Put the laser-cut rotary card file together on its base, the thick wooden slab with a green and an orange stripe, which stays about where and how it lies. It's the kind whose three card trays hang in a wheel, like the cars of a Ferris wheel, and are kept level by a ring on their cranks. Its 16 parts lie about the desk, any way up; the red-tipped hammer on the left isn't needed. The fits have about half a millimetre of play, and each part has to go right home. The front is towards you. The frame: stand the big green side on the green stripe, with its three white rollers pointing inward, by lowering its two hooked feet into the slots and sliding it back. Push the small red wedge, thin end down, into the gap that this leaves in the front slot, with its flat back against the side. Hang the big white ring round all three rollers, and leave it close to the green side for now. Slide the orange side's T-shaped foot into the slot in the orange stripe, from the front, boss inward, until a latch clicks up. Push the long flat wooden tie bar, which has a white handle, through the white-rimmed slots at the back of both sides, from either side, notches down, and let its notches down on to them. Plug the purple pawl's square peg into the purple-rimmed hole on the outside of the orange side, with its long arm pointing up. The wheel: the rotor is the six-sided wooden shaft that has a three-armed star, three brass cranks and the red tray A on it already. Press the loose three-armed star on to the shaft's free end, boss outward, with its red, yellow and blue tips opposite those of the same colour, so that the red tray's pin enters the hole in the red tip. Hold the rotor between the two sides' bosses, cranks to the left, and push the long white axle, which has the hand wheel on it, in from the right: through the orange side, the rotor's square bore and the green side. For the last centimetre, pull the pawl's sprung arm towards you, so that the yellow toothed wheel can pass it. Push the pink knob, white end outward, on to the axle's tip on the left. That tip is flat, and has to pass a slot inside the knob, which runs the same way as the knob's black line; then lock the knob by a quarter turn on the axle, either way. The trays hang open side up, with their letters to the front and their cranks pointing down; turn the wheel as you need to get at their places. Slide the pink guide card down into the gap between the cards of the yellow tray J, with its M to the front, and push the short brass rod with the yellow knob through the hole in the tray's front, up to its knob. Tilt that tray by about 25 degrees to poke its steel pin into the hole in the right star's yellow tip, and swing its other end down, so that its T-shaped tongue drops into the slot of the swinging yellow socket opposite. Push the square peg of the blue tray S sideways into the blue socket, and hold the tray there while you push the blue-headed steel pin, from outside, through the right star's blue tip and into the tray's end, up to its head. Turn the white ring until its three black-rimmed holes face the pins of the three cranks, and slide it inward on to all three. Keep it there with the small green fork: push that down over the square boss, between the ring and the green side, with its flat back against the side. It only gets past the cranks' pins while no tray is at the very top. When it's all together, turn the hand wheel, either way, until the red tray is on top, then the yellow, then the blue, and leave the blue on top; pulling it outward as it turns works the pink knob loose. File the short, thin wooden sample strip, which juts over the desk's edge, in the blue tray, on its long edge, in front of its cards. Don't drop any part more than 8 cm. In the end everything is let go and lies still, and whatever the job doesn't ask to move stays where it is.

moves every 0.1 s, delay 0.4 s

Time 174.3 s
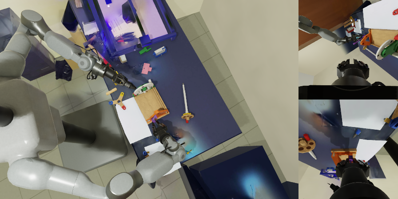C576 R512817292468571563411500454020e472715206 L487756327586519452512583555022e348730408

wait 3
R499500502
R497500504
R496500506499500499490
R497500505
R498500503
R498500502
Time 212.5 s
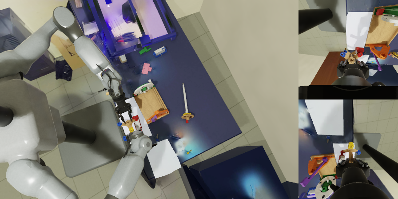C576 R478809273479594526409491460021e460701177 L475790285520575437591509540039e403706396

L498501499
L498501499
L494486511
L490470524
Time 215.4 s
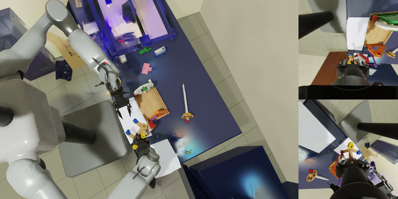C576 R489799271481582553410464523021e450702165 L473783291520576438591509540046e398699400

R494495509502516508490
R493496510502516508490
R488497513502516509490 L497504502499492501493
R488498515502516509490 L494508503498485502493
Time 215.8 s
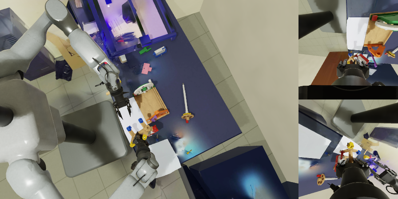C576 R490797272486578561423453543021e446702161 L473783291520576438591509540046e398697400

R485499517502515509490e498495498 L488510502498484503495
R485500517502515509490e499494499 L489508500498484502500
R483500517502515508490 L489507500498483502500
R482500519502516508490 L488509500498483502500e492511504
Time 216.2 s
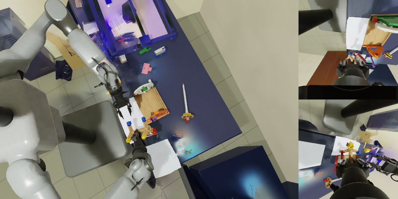C576 R488796276493576565442444559021e443702159 L473784292525576440587509548043e397699401

R481501517501514509490 L489508499498486502500e495509502
R483502515501511508490 L489507500498488502500
R487501513501509506490 L492506501499490501500
R489500508501504504490 L495503499499495501500
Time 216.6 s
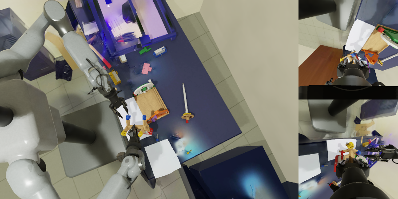C576 R483797282500574568465437569021e442701158 L471787294538575446572512568040e391705403

R491499507501503503490 L496502499499495501500
R494500507501505503490 L498502501499494500500
R492500508501505503490 L495503499499495501500
R492500507501504503490 L497503500499495501500
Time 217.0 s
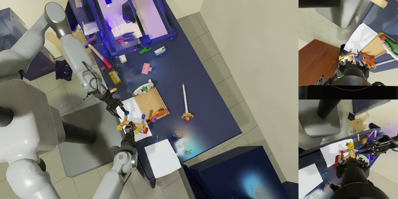C576 R479798287504573568483434573021e443702159 L468790294545575452560515579040e390708404

R493499507501503503490 L498501500499496501500
R493500507500504503490 L497502499499496501500
R494500507500504502490 L498501500499495500500
R494498506 L497502498
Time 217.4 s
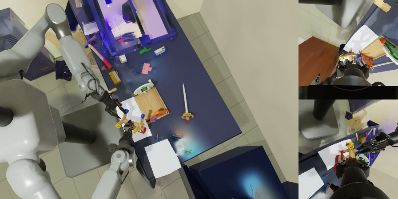C576 R477798289506573568491433573021e443702159 L467791294548575455553516583040e390710404

R496498503 L498501498
R498498502
R499498502
R499498502
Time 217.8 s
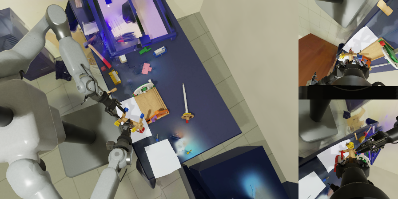C576 R475799291508573567497433574021e444703160 L466792295551575457548517586040e389712404

R499498502
R499498502
hold
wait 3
L505506496
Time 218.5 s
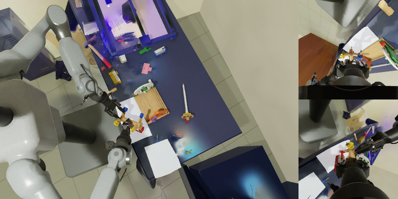C576 R475798291507573568497432574021e444703160 L466792294551575457548517586040e390713403

L508511493
L508513494
L507511496
L506509496
L505508497
L504507498
L503506498
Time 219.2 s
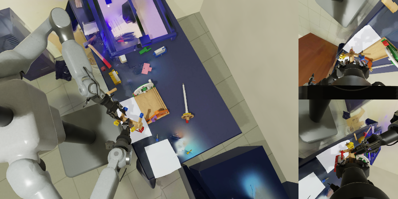C576 R475798291507573568497432573021e444703160 L469795292551575457548517586040e393714401

L503505498
L503505498
L503505498
L502505498
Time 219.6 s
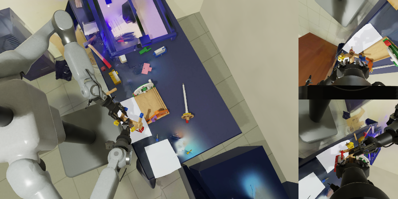C576 R475798291507573568497432573021e444703160 L471798290551575457548517586040e396716399

L501503499500501500461
L501502500500501500461
L501501501500500500473
L499500500500500500481
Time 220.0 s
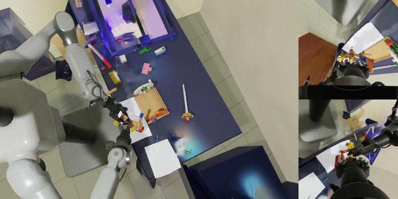C576 R475798291507573568497432573021e444703160 L472800290551575457548517586040e397717399

L499500500500500500480
L499500500500500500480
hold
hold
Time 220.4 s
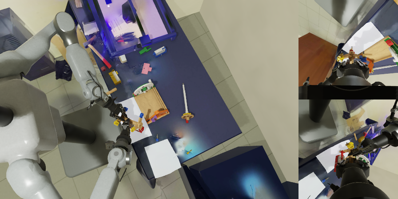C576 R475798291507573568497432573021e444703160 L472800290551575457548517586021e397717398

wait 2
R500500500500500500514
R500500500500500500513
R500501500500500500511
R500502499 L502499500
R500502498 L502499500
R500502498 L502499501
R500502498 L502499500
R499493490
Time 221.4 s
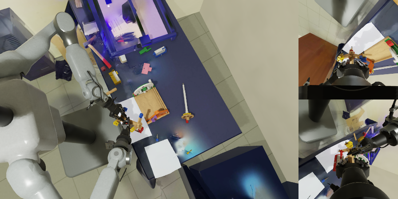C576 R475798292507573568497432573032e444703159 L471801289550575457548517586021e397717398

R498483482
R500475479
R501473480
R502483488
R502492496
hold
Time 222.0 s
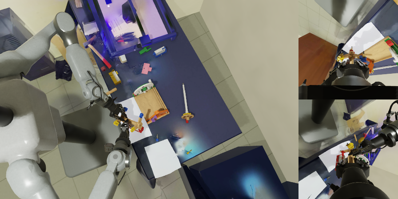C576 R473794287506574567497433574032e440702156 L472800289551575457548517586021e397717398

hold
hold
hold
R498492487 L502497507503504501490
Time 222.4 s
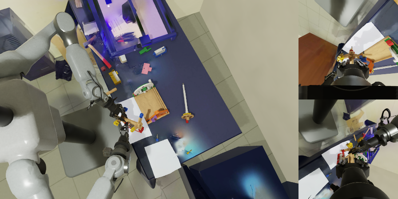C576 R474789283507573568497432573032e432701151 L472800289551575457548517586021e397717398

R496486474 L505494513506508503490
R499483468 L509491518507509502490
R499482467 L509491519507508502490
R498481467 L507493519508508503490
R498481468 L507493518507509503490
R498482468 L508492517507509502490
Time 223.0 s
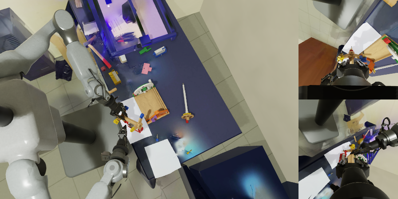C576 R471785275506573568497432574032e423702147 L473798292544579457556513582021e398712399

R498482467 L508492518508509503490e511462493
R499482467 L507492517507509503490e513457489
R501489480 L510491523509510503490
R503496493 L510491527511512504490
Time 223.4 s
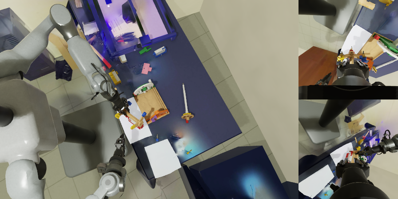C576 R469778263506573568496432574032e407704142 L475795299535585460566508575021e400701398

Re500493500 L511489524510512503490e513457481
Re502492500 L511490522509510503490e512457478
R499502499 L508493520508508502490
L506497513504503501490
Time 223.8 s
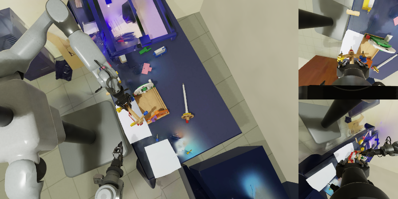C576 R468774254507573568497432573032e397705140 L477792305525590464576504565021e403689395

L503499510503503502490e506476484
L502499509504504502490e508470478
L505496512505504501490
L503497511503503501490
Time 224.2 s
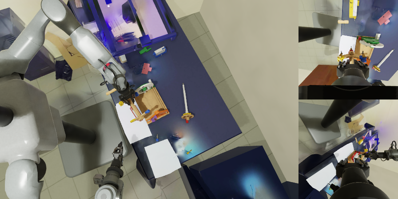C576 R468774254507573568497432573032e397704140 L481788312518594472584501554021e408674387

Re502493500 L503498508502502501490
Re502492500 L503498507502502501490e504484485
L502498507503503501490e505482483
L502498509503503501490
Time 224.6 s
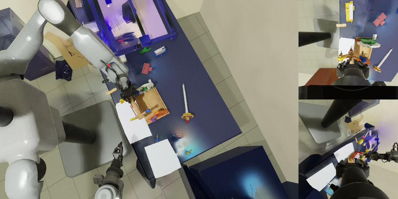C576 R468774254507573568497432573032e397704140 L481787315514596475587501549021e410667382

L502500506
L501501503
hold
L499501502
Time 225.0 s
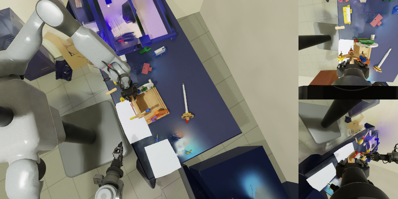C576 R468774254507573568497432573032e397702140 L482786316511597477589500546021e411663377

L499501502
hold
hold
hold
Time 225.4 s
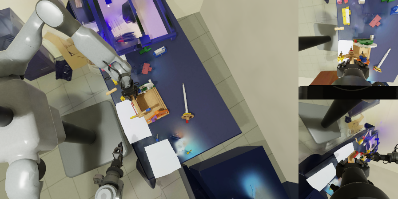C576 R468774254507573568497432573032e397702140 L482786317511597477589500545021e411662377

L509508505
L518515509
L522521512501499499490
L523520512
L522520511
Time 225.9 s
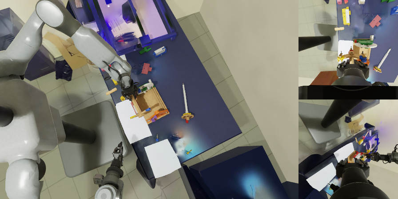C576 R468774254507573568497432573032e397702140 L483786318511597477589500545021e412663377

L522519512
L516515510
L511510509e504516503
L507507506e502514505
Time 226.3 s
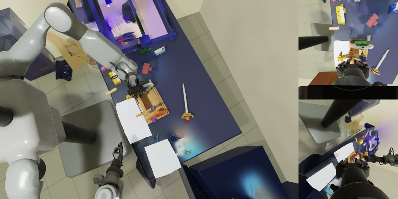C576 R468774254507573568497432573032e397702140 L491793322512597478589499545021e416669375

L506505503
L505504502
L505504502
L504503498
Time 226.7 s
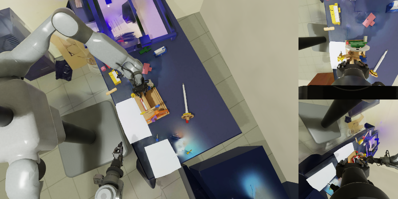C576 R468774254507573568497432573032e397702140 L497799326512597478589499545021e419675374

L504502495
L504503496e502510501
L504504498e501511503
L504505501
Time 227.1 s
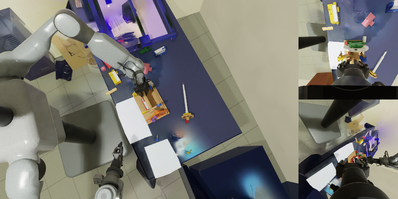C576 R468774254507573568497432573032e397702140 L498800327512597478589499546021e420677374

L505504502
L506505503
L506506502
L505506503
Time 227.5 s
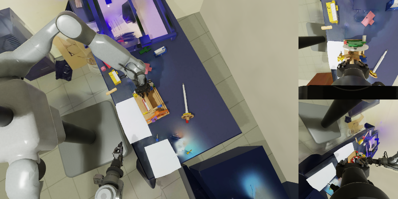C576 R468774254507573568497432573032e397702140 L500801326512597478589499545021e421680374

L503504501
L503503501e500509503
L503504501e500511504
L504504501
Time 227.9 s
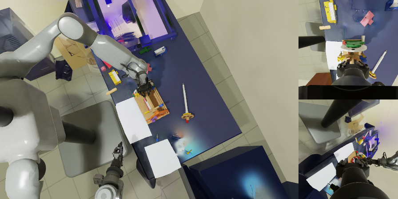C576 R468774254507573568497432573032e397702140 L502803327512597478589499546021e422682374

L504504502
L503503502
L501502499
hold
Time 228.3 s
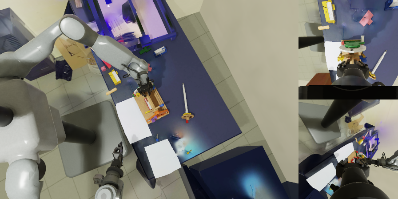C576 R468774254507573568497432573032e397702140 L503804328512597478589499545021e422684374

hold
hold
hold
hold
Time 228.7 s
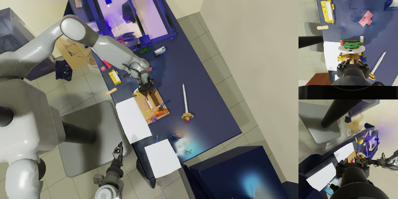C576 R468774254507573568497432573032e398702140 L504805329512597478589499546021e422686374

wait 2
R513506505501504501500
R526512511502508502500
R529517513502509503500
R515511509501505502500
R515511508501505502500
R525513511502509502500
R529517513502510503500
R515512509501505502500
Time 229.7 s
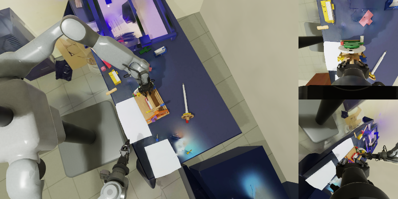C576 R478778258513572569506430572032e405702141 L504805329512597478589499545021e422686374

R516512509501505502500
R525514511502508503500
R529517513502509503500
R516511509501505502500
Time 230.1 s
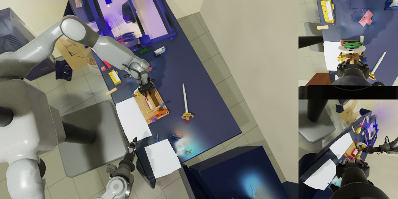C576 R488782262520570568515429568032e414702143 L504805329512597478589499545021e422686374

R515512509501505502500
R525514511501508502500
R528518513501509503500
R515511510501505502500
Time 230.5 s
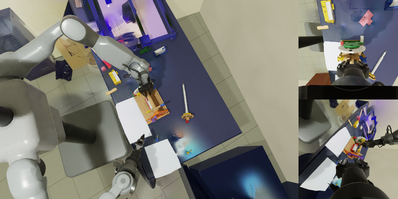C576 R497787266526569568524427564032e423702147 L504805329512597478589499545021e422686374

R516512509501505502500
R525514511502509502500
R530518514502510502500
R515513510501505502500
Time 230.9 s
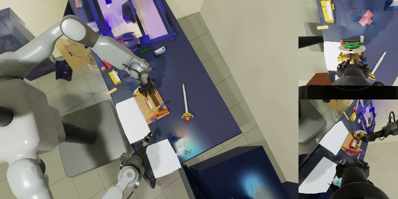C576 R507791270531568566533427560032e432703151 L504805329512597478589499545021e422686374

R516512509501505502500
R525514510501508503500
R530517514501509503500
R517510511501505501500
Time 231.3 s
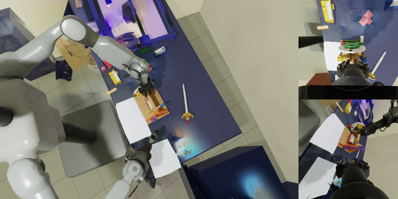C576 R517796274538567564541426554032e440705157 L504805329512597478589499545021e422686374

R517511510501505501500
R525514510502509502500
R531516515502510502500
R516511511501505502500
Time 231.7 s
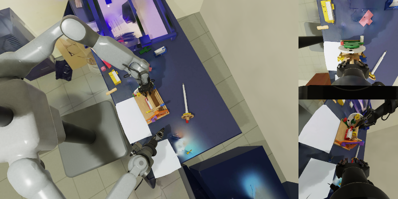C576 R526801277542567561548427548032e448707163 L504805329512597478589499545021e422686374

R517510511501505502500
R526513511502508502500
R531516515502510502500e515519526
R517511510501506501500e509514516
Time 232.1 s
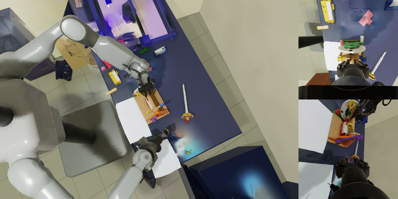C576 R535806281547567557555427540032e454710170 L504805329512597478589499545021e422686374

R516511511502505502500
R525514510502508502500
R530515513502510502500
R517511512501506502500
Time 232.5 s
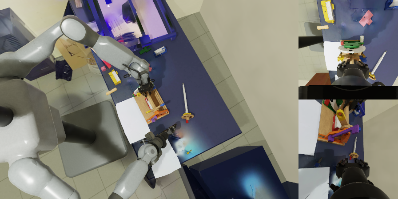C576 R545810285552567553560427532032e459715178 L504805329512597478589499545021e422686374

R513508510501504501500
R515508507501505501500
R515508506501505501500
R511506507501504501500
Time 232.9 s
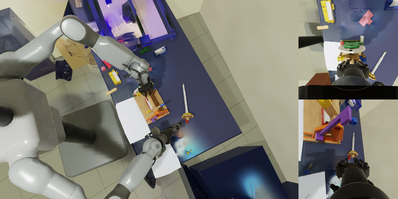C576 R554815289556567549565428524032e463720186 L504805329512597478589499545021e422686374

R509505505501503501500
R507504504
R507504503501502501500
R506504502
